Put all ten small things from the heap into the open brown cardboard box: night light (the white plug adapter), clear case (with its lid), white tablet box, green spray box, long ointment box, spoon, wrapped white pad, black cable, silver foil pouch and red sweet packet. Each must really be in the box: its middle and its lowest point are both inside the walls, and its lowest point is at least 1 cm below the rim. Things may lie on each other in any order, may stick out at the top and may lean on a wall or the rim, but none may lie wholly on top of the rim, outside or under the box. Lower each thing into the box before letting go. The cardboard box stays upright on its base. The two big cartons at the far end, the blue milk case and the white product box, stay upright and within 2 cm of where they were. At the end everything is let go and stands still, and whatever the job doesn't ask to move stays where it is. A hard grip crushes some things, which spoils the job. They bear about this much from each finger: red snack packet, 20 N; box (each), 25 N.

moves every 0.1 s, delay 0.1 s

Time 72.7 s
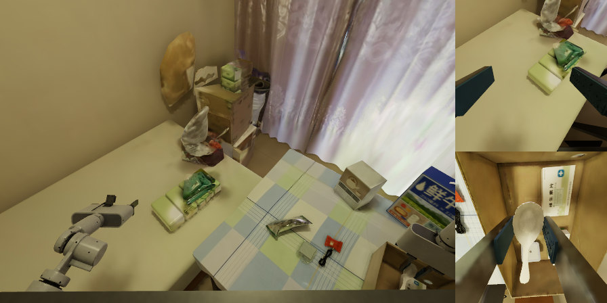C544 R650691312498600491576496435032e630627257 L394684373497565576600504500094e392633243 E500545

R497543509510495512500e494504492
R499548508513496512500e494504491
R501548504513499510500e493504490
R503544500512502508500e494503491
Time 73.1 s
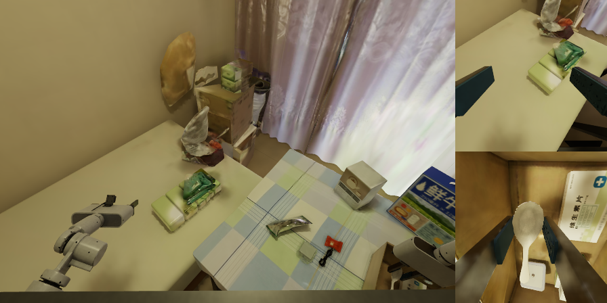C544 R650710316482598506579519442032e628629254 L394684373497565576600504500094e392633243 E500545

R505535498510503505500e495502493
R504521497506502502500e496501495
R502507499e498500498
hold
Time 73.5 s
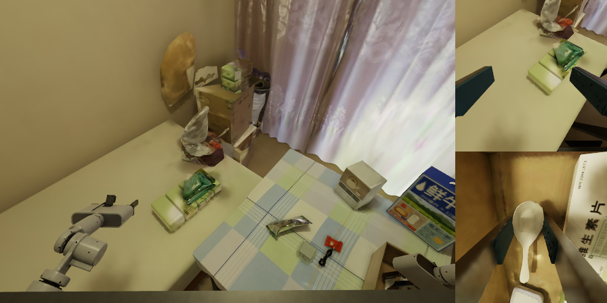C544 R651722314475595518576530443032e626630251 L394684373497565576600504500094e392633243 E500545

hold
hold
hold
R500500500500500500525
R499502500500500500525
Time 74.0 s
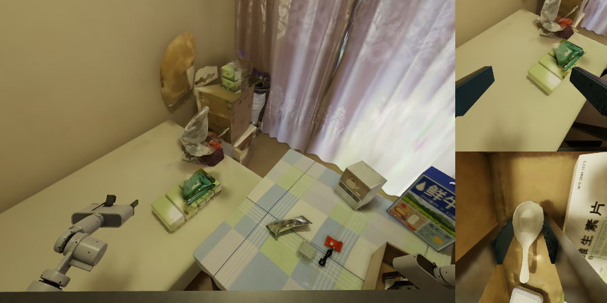C544 R651722314476595518576530443037e626630251 L394684373497565576600504500094e392633243 E500545

R500495500500500500516
R500488500
R500485500
R500492499
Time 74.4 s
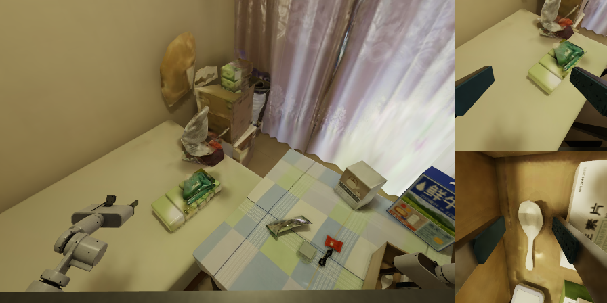C544 R651719315476595518576531443057e626630251 L394684373497565576600504500094e392633243 E500545

R500498499
hold
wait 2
R499496500499497499500e501499500
R496485499498488497500e504498501
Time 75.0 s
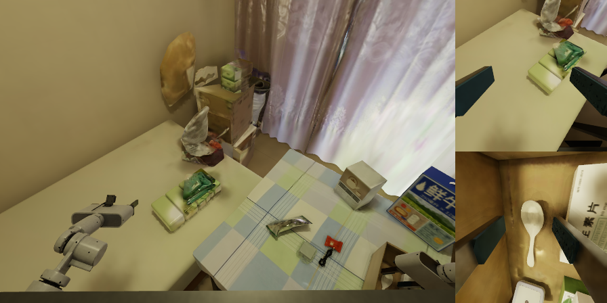C544 R651718315476595518577530444057e627630250 L394684373497565576600504500094e392633243 E500545

R494472496495478494500e508496502
R495462492493472491500e511495503
R496457487491469489500e513494503
R498456482490470488500e514493503
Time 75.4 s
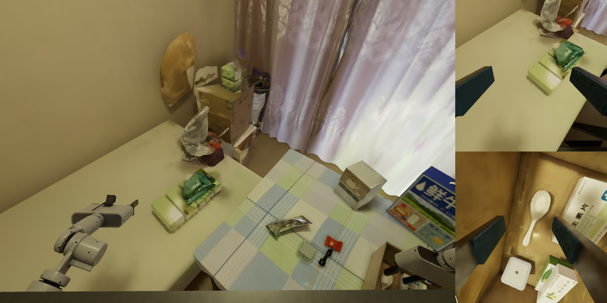C544 R648705312481598503594519470057e630629251 L394684373497565576600504500094e392633243 E500545

R501459481490474488500e513493503
R502467483492480490500e510494503
R502479489495488494500e506496502
R501492496498495498500e503498501
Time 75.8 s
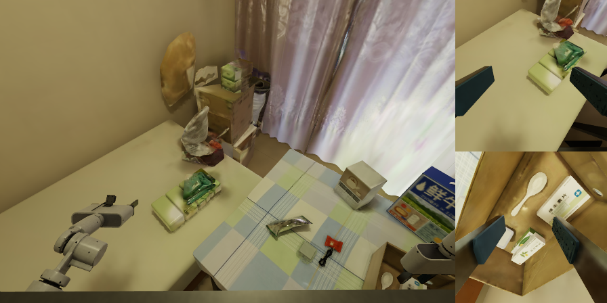C544 R648690306498599487600502503057e634626252 L394684373497565576600504500094e392633243 E500545

hold
hold
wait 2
R476499523506490502500e492502505
R428495564518472506500e478506513
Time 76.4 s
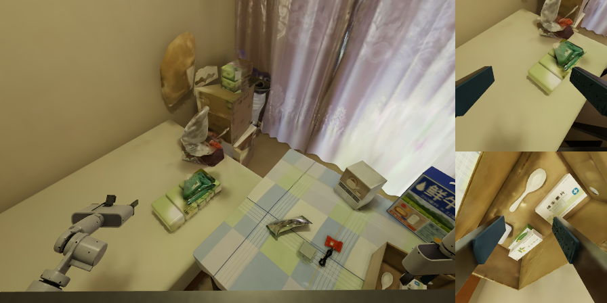C544 R647689306500599488600501508057e634626253 L394684373497565576600504500094e392633243 E500545

R413489571521469508500e476506514
R452492536511485505500e488502508
R490498507502497501500
R500499500
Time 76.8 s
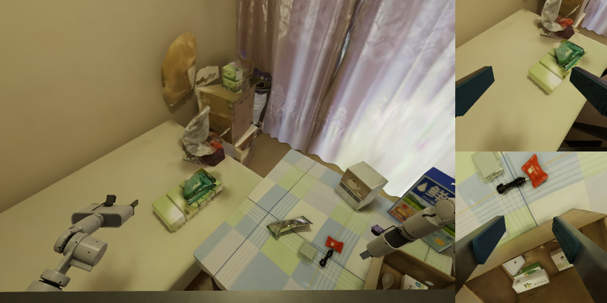C544 R622687326492599507592504539057e627628257 L394684372497565576600504501094e392633243 E500545

hold
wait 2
R495512492500497499500e495503491
R481540472498488496500e484508471
R462565446495478494500e472511450
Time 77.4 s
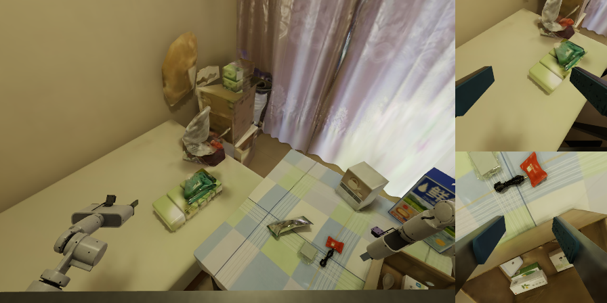C544 R622691323495600506590502543057e626629253 L394684373497565576600504500094e392633243 E500545

R449571430495472495500e466509438
R447559432497473497500e468503440
R462535452499482499500e479499459
R484512480500493500500e492498483
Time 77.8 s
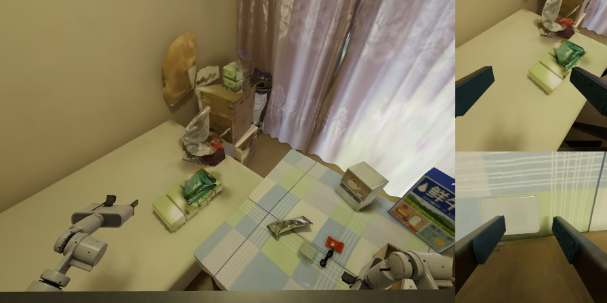C544 R603716297500600500569500572057e615632232 L394684373497565576600504500094e392633243 E500545

R497502496
hold
hold
hold
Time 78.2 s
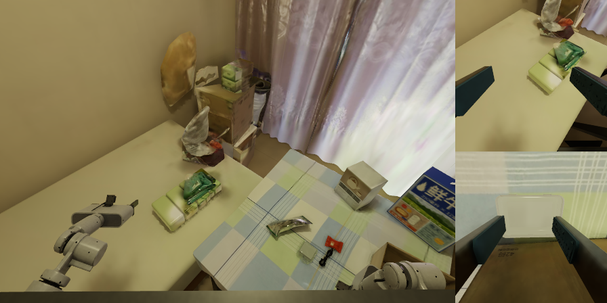C544 R600718294500600500566500575057e613632228 L394684373497565576600504500094e392633243 E500545

R500502501500499500536
R500506501500498500536
R500504501500499500526
R500503500500500500512
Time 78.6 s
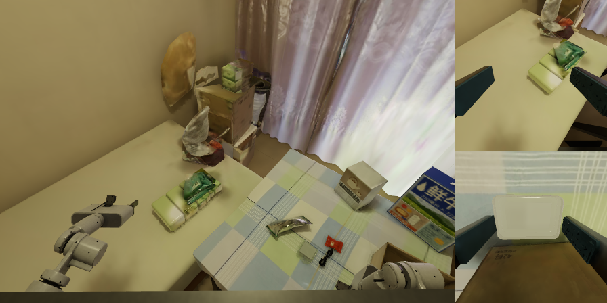C544 R600720295500600500565500576087e613632228 L394684373497565576600504500094e392633243 E500545

R500504500
R500504500
R500504500
R500504500e506499503
